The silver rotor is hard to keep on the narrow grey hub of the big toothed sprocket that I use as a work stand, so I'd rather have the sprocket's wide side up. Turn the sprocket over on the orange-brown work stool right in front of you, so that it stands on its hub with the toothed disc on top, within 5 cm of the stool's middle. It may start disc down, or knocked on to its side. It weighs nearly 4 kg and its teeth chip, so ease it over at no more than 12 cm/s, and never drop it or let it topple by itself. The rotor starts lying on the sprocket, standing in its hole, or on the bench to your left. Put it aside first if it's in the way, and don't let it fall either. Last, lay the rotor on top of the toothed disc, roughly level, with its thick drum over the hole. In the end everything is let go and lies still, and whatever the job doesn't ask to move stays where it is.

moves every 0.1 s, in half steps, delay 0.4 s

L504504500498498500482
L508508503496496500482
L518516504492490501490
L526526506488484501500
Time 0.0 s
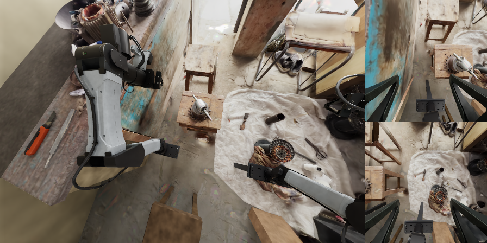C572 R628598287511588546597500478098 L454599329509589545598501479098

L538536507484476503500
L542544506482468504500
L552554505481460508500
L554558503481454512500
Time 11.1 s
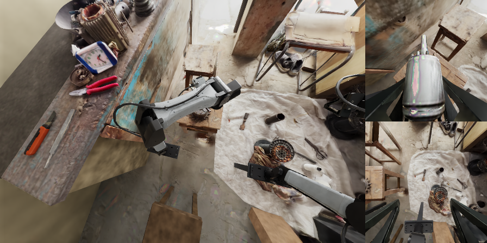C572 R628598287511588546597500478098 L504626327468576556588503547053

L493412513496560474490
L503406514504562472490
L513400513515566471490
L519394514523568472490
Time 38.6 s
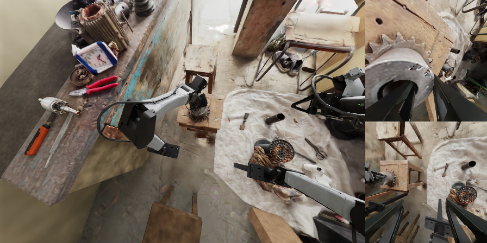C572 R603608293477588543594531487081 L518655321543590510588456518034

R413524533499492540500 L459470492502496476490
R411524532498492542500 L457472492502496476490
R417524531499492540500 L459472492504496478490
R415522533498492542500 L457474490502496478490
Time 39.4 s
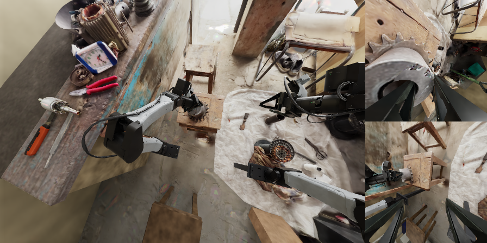C572 R576618300444575535578562492081 L511648320566574513573433514034

R417516533501490540500 L457482492502494480490
R415516533500490542500 L457484490502494480490
R413514533500490544500 L457486490502494480490
R417512529502490542500 L457488490502492482490
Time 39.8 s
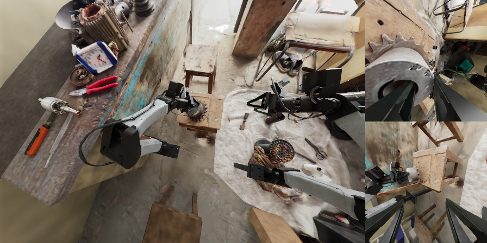C572 R563623304430564532566575494080 L507646319575564514563423511034

R413510531502490542500 L457490490502492480490
R413508533504490543500 L457492492502492480490
R417504531504490541500 L459494492500492482490
R417506531504490543500 L459496492500492482490
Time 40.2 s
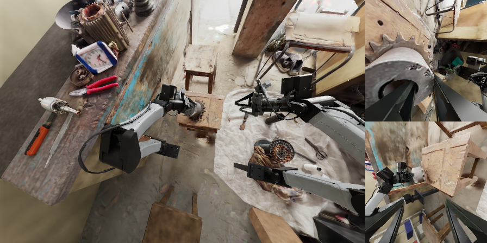C572 R551629307418551527551586494080 L503644318583554515553416509033

R417502531504490545500 L459498492500492482490
R421500527504490543500 L460500493499492484490
R420500525506488543500 L460504493499492484490
R418496525508488543500 L460504495500492482490
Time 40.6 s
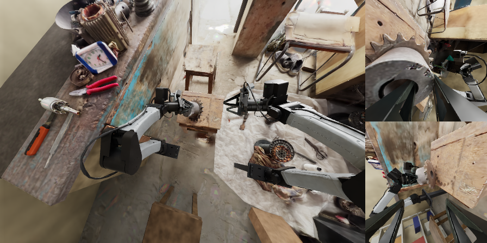C572 R540633311411538523538592493080 L499642317588544516544410506033

R422494521508490541500 L462506497497492484490
R426490520508490541500 L462508497496490482490
R434476522513492539500 L462510497495490484490
R442468523515494537500 L464512497495490486490
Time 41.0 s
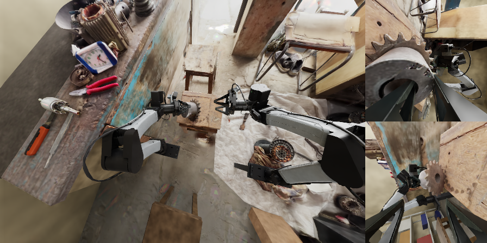C572 R525639315404520518519598491080 L494642315593532517532405502033

R456468516514494529500 L472512500493490489490
R465472511512496525500 L476512500491490493490
R471478512510498521500 L478512502490490495490
R473488510508498519500 L480514502490490495490
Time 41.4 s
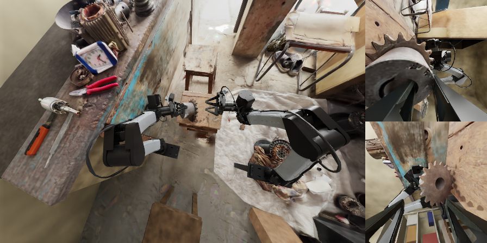C572 R515643318401507515505599489080 L490642314596521517521402499033

R475496506505498516500 L480514502490490497490
R479498506505500514500 L482514502490490499490
R485496507505502510500 L486514505488490501490
R485494507505502510500 L484514505488490499490
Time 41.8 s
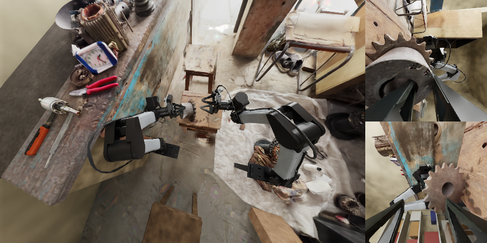C572 R509641319401495511494599492080 L488642314598513518513401497033

R485496509505502510500 L482516504488490497490
R483502509503500510500 L482516504488492497490
R487504507503502508500 L486514505488492499490
R492502503503502506500 L490514505488492503490
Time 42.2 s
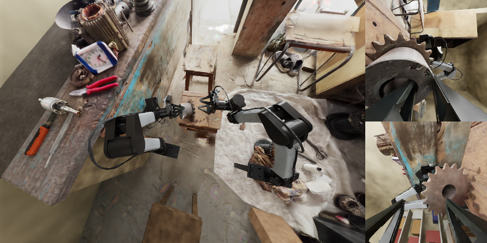C572 R506642320401491510490599492080 L487642313598509518510401496033

R496498504504502504500 L492514505485490507490
R498498504504502504500 L491514507485490507490
R498500504 L494514505485492507490
R496502504 L494514505485492507490
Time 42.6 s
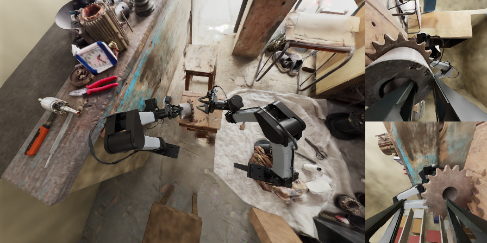C572 R504642320401488509487599492080 L485642313598504518505400495033

R498502504 L494514505485492507490
L494514505487492507490
L494512505487492507490
L494512505487492507490
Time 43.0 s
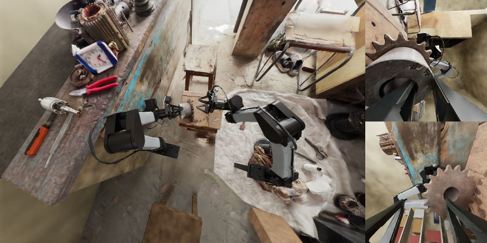C572 R504641321401487509486599492080 L485642313598504518505400495033

L495512506487492507490
L496512504488494505490
L496512504488494505490
L496512504490494505490
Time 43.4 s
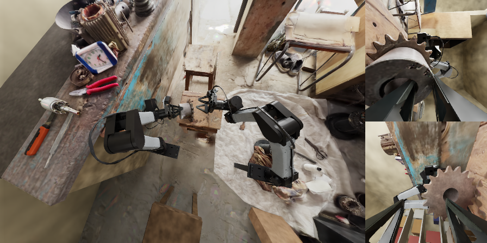C572 R504641321402485510485599494080 L485642313598505518506400496033

L498512502490496505490
L500512500492496503490
L502510500494498503490
L502510498
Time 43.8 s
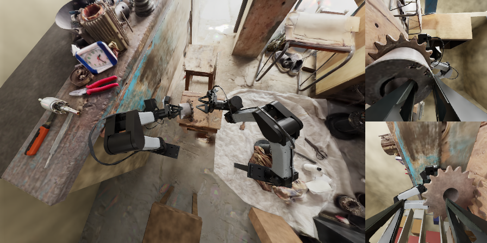C572 R504641321402485510485599494080 L484642314598505519506400497033

L502510496
L503510494
L502510496
R490508497500504500500 L503510494
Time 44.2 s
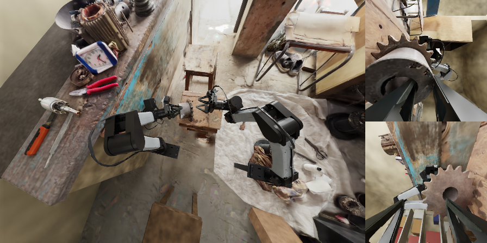C572 R504641321402485510485599494080 L484642314597507521507400501033

R482514494500508498500 L502510496
R469520491500512498500 L502510496
R463526489500516496500 L504510496
R464526493498514496500 L504510496
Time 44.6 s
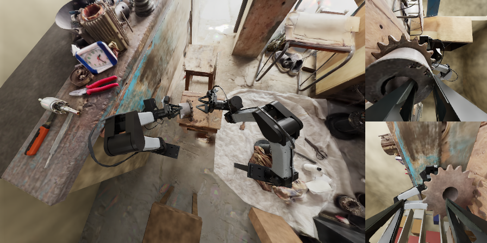C572 R504641321402485510485599494080 L484642314597507521507400501033

R470524497496512496500 L502510496
R476518502496508496500 L502510496
R480512504498506496500 L504510496
R484506505500506496500 L504510496
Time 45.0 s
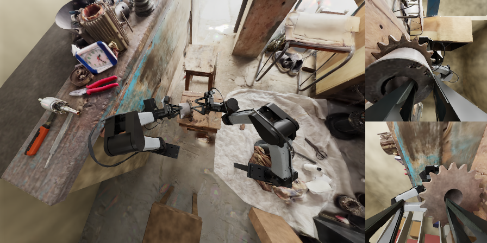C572 R498642319402484513484599496080 L484642314597507521507400500033

R484504505 L502510496
R486504503 L502510496
R484502503 L502510496
R486502503 L504510496
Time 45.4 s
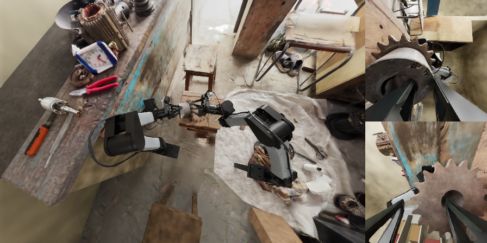C572 R493644318402486516485599495080 L484642314597507521507400501033

R486502501 L504510496
R484500499 L504510496
R488500497 L502510496
R490500495 L502510496
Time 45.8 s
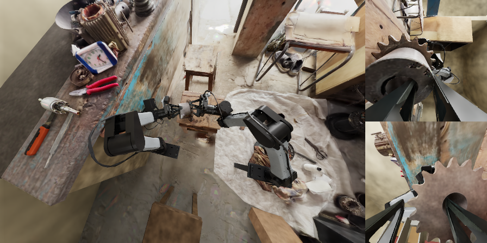C572 R491644318402486517485599495080 L484642314597507521507400500033

R492500495 L504510496
R494500495 L504510496
R495500494502496500460 L504510496
R495498494502496500460 L502510496
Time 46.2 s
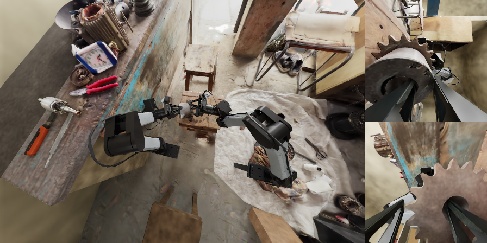C572 R490644318403487519486599494080 L484642314597507521507400500033

R497488492504496502460 L502510496
R495486490504496502460 L504510496
R495488492504496502460 L504510496
R495488492504496502460 L504510496
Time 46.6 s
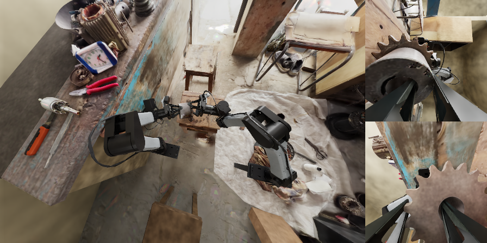C572 R490645319403488520487599494059 L484642314597507521507400500033

R495488492 L504510496
R497488492 L502510496
R497488492 L502510496
R497488492 L504510496
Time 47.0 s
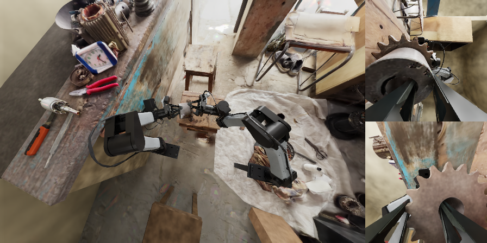C572 R490645319403488520487599494057 L484642314597507521507400500033

R497488492 L504510496
R497488492 L504510496
R497488492 L502510496
R497488494 L502510496
R497488494 L504510496
R497490494 L504510496
R497490494 L504510496
R497490494 L502510496
R497490494 L502510496
R497490494 L504510496
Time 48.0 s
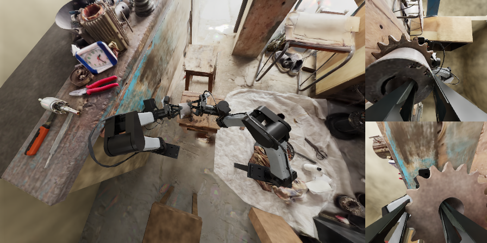C572 R490645319403488520487599494057 L484642314597507521507400500033

R497490494 L504510496
R497490494 L504510496
R498492496 L502506496498500502520
R498494498 L502502496498500502520
R498496500502498500490 L504502496498502502518
R501498508492504501490 L504482502518506498500
R497498514488508501490 L502480504526506498500
R493496513486508499490 L499480506528504498500
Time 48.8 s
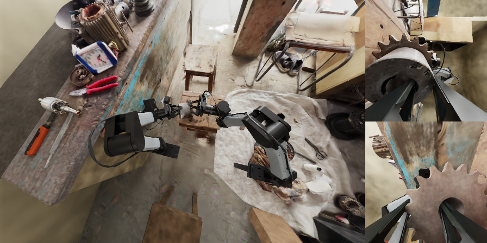C572 R489646318402488518488599498057 L484645314597511523509401510051

R489496513486508499490 L498480504530504499500
R485496513488508497490 L496482504530502501500
R481496512488508495490 L496482504532502501500
R479496512488510495490 L494482503532502501500
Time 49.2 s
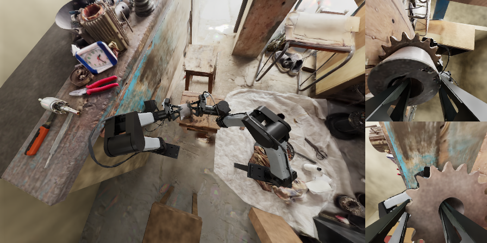C572 R489646317402488516488599500057 L484645313597512523509401515052

R477498512489510493490 L495482506534502501500
R475498512489512493490 L495482506534502501500
R477498512488512495490 L497480506536504501500
R481498512488512497490 L501478506536506501500
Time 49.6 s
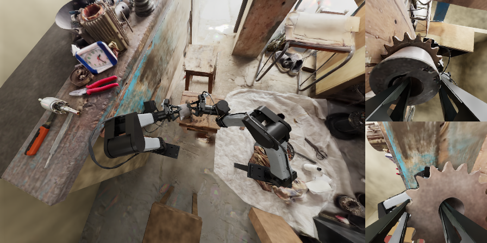C572 R488645317402490514490599500057 L483646313596512525508402517052

R485498513490512499490 L503476506538508501500
R485498513490512499490 L503476506538510501500
R485498515490512499490 L503476506538510501500
R485498513490512499490 L504476504538510501500
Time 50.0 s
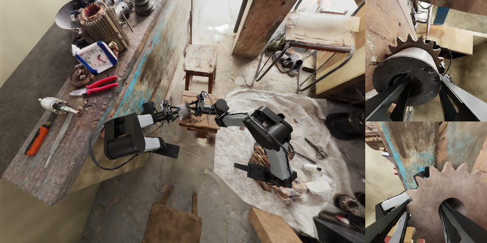C572 R487646317401492514492600500057 L481647313595513528508402519052

R485498513490514499490 L503474506538510501500
R487498513490514499490 L503474506536508499500
R487498513490514499490 L504476504530508499500
R487498513490512499490 L504476502524508496500
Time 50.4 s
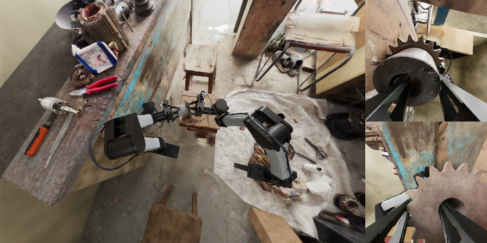C572 R487645317401493513492600500057 L481647313595513529509402518052

R487498513490512499490 L504478502520508496500
R487498513490512499490 L504478502516506495500
R489498513490514499490 L502478502512504495500
R489498513490514501490 L500480502508504495500
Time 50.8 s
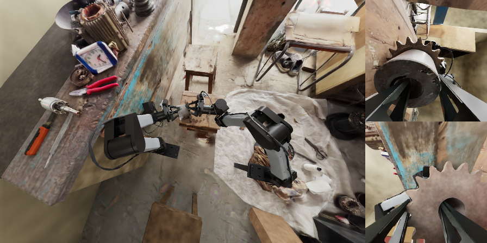C572 R487646317401493513493600500056 L481647314595514529511401512052

R489498513490514501490 L500484502506502495500
R491498513490512501490 L500486502504502496500
R493498515490512499490 L500492500
R493498513492512499490 L500494500
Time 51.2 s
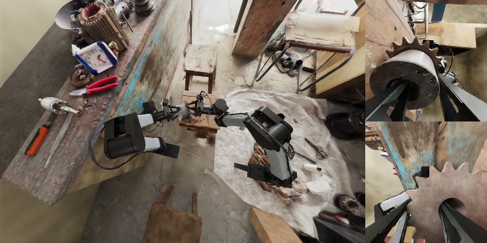C572 R486646317401493514493600499056 L482646314595512528511401505052

R493498513492512501490 L500496500
R495498514492512501490 L500496500
R497498514492510499490
R497498514492510499490
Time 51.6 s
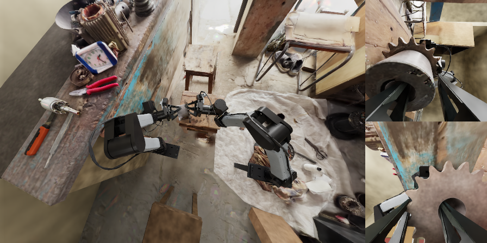C572 R486646316401493514493600499056 L482645314596510527510401504052

R497498514492510499490
R497498514492510499490
R497498514492510499490
R499498514492510501490
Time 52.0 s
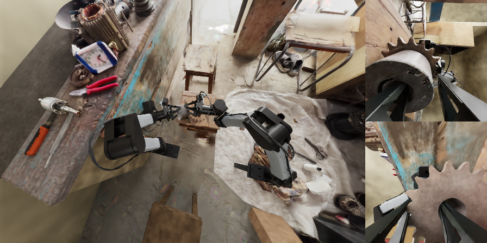C572 R485646316401493515493600499056 L482644314596510527510401504052

R499498514492508501490
R499498512492508501490
R499498512492508499490
R499498514492508499490
R499498512492508501490
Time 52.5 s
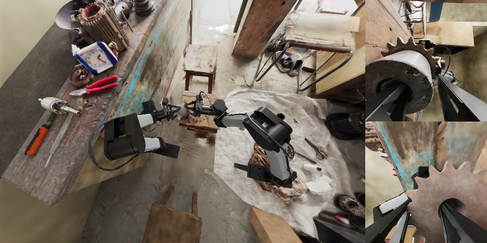C572 R485646316401493515493600499056 L482644314596510527510401503052

R499498506496506500490 L500502498
R500498502498502500490 L501504494
L501504494500500500460
L500504496500500500460
L503492494501504494461
R500498504 L503492494501504494461
R500498504 L503492494501504494461
R500490504 L502484496501504494490
R500482504 L502474496501504494490
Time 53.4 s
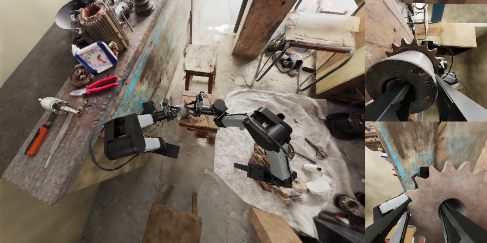C572 R485646316401493515493600499056 L481646314595513528512401504040

R500472504 L502466496501504494490
R500464504 L502458496501504494490
R501466506 L504460498503504494490
R501466508500506500490 L506460501503506492490
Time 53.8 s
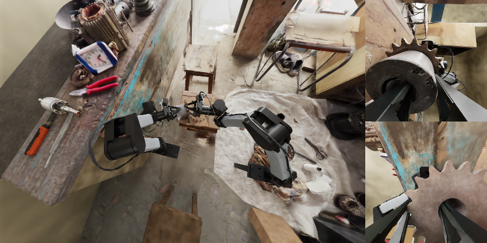C572 R485646316401493515493600499056 L481646314595513528512401504040

R503466510504508500490 L506460503507506491490
R503466510504508500490 L506460505509506491490
R503466510504508500490 L506462505509508491490
R503466510506508501490 L506462505511508491490
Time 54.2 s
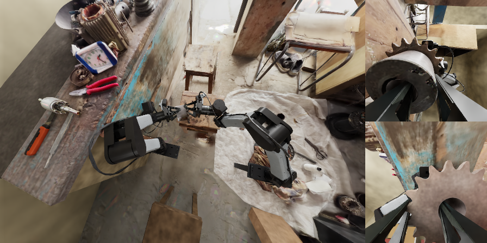C572 R485645315401494514493600495056 L481646313594515529513401507040

R503466510506508501490 L506462505511508491490
R503466510506508501490 L506462505511508491490
R503466510506508501490 L506462505511508491490
R503466510506508501490 L506462505511508491490
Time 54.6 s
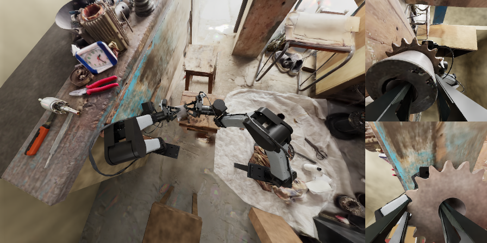C572 R485645315401494514493600494056 L481646313594515530513401508040

R503466510506508501490 L506462505511508491490
R503466510506508501490 L506462505511508491490
R503466510506508501490 L506462505511508491490
R503466510506508501490 L506462505511508491490
R503466510506508501490 L506462505511508491490
R503466510506508501490 L506462505511508491490
R503466510506508501490 L506462505511508491490
R503466510506508501490 L506462505511508491490
R503466510506508501490 L506462505511508491490
R505460510506508501490 L508454505511508491490
R505452510506508501490 L510446505511508491490
R509444513506508501490 L511438507511508491490
R513438513508508501490 L515432507513508491490
R521432516514510503490 L523424512519510492490
R527424516518510504490 L529418515523514490490
R532424521520510506490 L534418519527516490490
R538424523524510506490 L538418523529518488490
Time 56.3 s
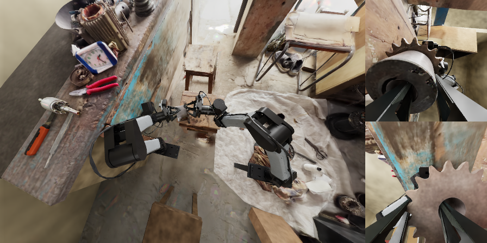C572 R485645316401497514495599489056 L481645313594517531513402514040

R544424526527510508490 L544416526535518489490
R548424526529510509490 L550416528537518489490
R554424527531510511490 L556414531539518491490
R558424527533508511490 L560414531541518492490
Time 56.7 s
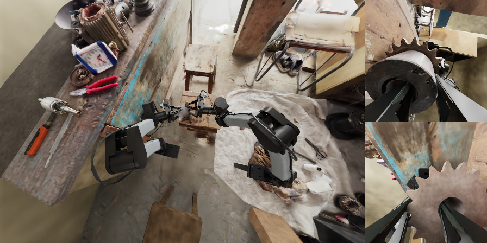C572 R488646316401500515497599483056 L484645313593519531513403520040

R562424527535508509490 L561414531541516492490
R564424530537508509490 L565414534543516490490
R566422530537508509490 L567412534543516490490
R567422532537508509490 L569412536543516490490
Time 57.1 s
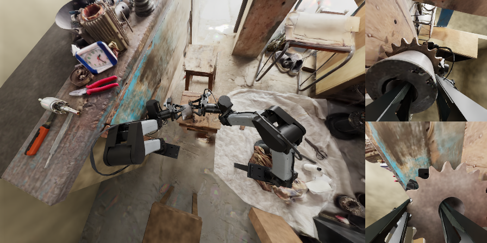C572 R494646319401501517498598481056 L490645316594519529513403523039

R570422530537508509490 L571412534543516490490
R570422530537508509490 L571412534545516488490
R572422530539508509490 L573412535545514488490
R572422530539508509490 L573410535545514486490
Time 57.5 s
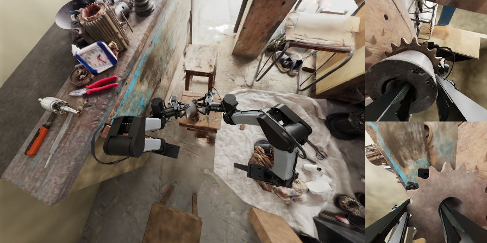C572 R501646321402501518497598480056 L497645318594520527514404523039

R574422531539508509490 L575410533545512486490
R574422529540508507490 L575410533546512484490
R574422529540508507490 L577410533544512484490
R576422531538508507490 L577410533544510484490
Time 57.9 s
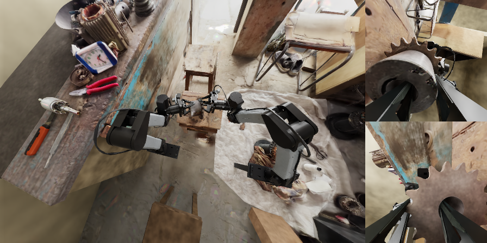C572 R508646324402501519497598480056 L504645321595521524516404523039

R500500500500500500490 L500500500500500500490
R500500500 L500500500500500500490
R496498502 L491500493
R500496504 L499498492
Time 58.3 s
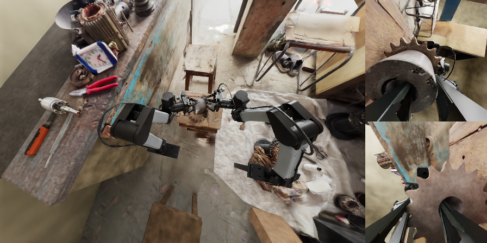C572 R513646326402500519497598481056 L509645323595522522517404522039

R504496504 L498498496
R504496504 L498498496
R500494504502502502490 L494498495502498496490
R496492504501502506490 L490498495503498492490
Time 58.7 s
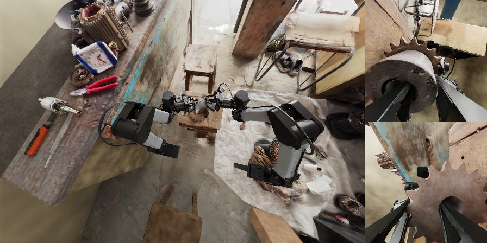C572 R514646326402500520496598480056 L510645324595521521517404522039

R494492503501502508490 L488496495503498488490
R492490505499504512490 L488496497501500486490
R495482510499504512490 L494488499501498488490
R499476512497504510490 L496480502499498492490
R501472514497506508490 L498476504497496494490
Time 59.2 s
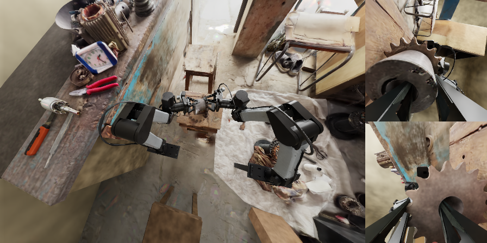C572 R513645325402500518496598481056 L509645323596519521515403520038

R503468514497506508490 L499472506499496494490
R503468514499506508490 L501472506499496494490
R505468514501506508490 L501472506501496494490
R505468516503506508490 L501472506503496494490
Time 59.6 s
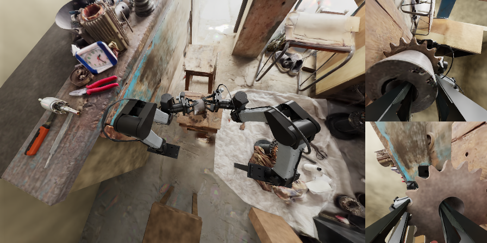C572 R512645324402498518495598481056 L508645322596517521513403520038

R505468516503506506490 L501472508505496494490
R507468517503506506490 L503472508505496494490
R507468517505506506490 L503472508505496494490
R507468517505506506490 L503474508506496495490
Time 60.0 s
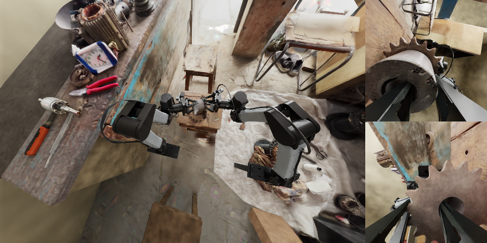C572 R511645324402499517495598479056 L507645322596518520513403522038

R507468517507508507490 L503474508508498495490
R507470515509506507490 L503474510510498495490
R507470515511506507490 L503474510512498495490
R505470514514506505490 L503474510512498495490
